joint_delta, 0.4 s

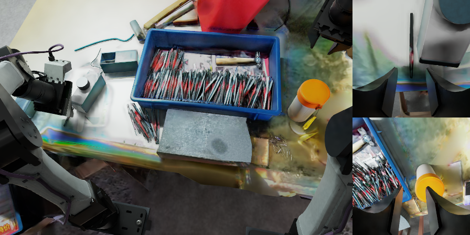R joints 1 123 135 -80 9 22, 451 -239 216, 38 -16 -91, -39 -92 0, 35. L joints 43 104 67 -40 14 44, 268 451 35, 33 -3 -94, -6 -100 2, 45. Camera -6 -10 693, 42 15 -90, 18 -98 -8

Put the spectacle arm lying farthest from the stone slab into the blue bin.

R500500500500500500501 L502512480531501502486
